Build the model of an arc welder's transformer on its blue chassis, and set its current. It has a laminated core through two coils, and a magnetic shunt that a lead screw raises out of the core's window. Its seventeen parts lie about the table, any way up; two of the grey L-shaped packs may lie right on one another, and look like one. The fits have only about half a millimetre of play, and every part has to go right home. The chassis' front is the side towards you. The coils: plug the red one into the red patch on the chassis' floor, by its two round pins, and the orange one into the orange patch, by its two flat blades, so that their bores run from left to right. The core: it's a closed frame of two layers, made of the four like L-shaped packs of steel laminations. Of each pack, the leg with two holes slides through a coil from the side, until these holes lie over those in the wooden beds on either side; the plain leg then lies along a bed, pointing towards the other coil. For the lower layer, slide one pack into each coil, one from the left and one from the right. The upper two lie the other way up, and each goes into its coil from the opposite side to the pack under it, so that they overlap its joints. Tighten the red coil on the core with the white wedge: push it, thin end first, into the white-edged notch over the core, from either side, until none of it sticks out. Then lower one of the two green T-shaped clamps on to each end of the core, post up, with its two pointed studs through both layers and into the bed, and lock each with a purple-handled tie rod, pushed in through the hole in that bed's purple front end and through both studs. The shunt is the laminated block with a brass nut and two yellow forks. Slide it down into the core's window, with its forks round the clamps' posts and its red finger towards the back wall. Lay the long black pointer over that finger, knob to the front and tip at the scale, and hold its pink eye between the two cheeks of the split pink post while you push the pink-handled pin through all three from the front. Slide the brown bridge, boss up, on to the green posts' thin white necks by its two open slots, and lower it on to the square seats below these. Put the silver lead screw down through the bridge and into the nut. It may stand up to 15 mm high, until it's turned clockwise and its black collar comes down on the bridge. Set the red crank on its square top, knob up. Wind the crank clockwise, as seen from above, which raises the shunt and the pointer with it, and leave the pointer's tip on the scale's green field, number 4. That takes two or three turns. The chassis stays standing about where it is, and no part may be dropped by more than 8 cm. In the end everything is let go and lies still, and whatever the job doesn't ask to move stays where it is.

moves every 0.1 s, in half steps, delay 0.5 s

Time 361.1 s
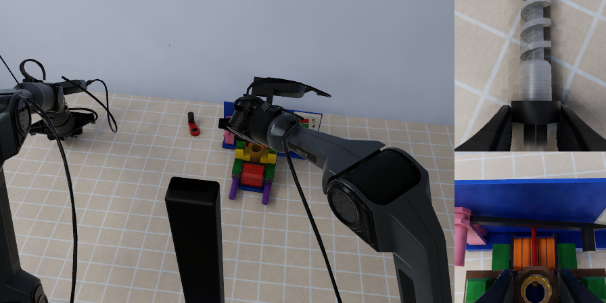C548 R518661411511577562598500482030 L404690436486589543595501530028

hold
hold
hold
hold
R500502500500500500514 L500474498
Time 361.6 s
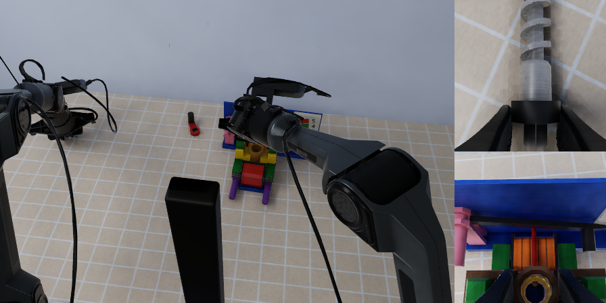C548 R518661411511577562598500482030 L404691436486589543595500530027

R500502502500500500507 L500450498
L524420509500520510490
L546394525503540522490
R498478488 L582384536505568536490
R498456476 L613386537505588548490
R513430466 L626396531504598556490
R527402464 L629402525505600560490
